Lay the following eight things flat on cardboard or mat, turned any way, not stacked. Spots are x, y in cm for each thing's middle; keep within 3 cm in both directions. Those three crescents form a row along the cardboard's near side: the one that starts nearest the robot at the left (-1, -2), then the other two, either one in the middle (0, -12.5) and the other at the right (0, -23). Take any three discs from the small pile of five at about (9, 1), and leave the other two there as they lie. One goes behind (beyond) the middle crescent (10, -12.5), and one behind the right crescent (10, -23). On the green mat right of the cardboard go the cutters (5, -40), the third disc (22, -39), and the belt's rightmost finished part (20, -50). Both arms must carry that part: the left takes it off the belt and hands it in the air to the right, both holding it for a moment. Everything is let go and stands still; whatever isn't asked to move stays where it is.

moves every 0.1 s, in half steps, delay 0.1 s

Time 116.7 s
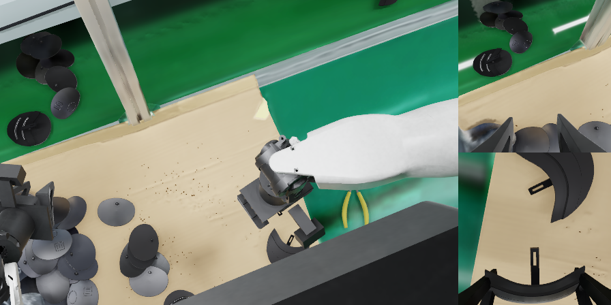C571 R519734305501600500417501444069e625658314 L420718312509563577599499489039e439702166

R464500429497506501490 L470508537477540510500e341440563
R464498434499506502490 L464504541476542512500e343430574
R462498433499506502490 L461502543476542512500e350422582
R465498432500506500490 L459502544477542514500e360418590
R464498434500506500490 L459502544476544516500e372414597
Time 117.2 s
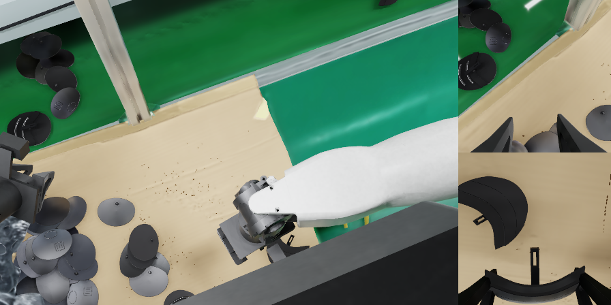C571 R511734290501600500414501450069e616667312 L419721319526574561592499462039e412692177

R463502436499506502490 L458504546475548518500e384414604
R463506436499506502490 L453504548475550520500e395414615
R473528448497506501490 L449504551473552524500e407414624
R480548459 L447504552472556526500e416414632
R492560482 L445504556473560530500e428416641
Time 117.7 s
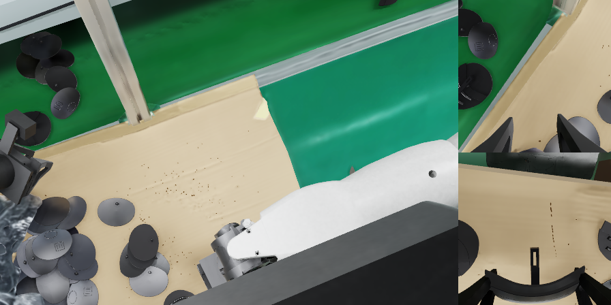C571 R503737275499600499411499454069e607676309 L417723325534583545581499441039e397682192

R499560493 L442504558472564532500e438418648
R499536502501502498521 L439504561471566536500e449422652
R501512503503502499521 L436504563472570538500e460424658
R497498501502500501519 L433504565472572543500e470428658
Re504508489 L434504568473574545500e480432660
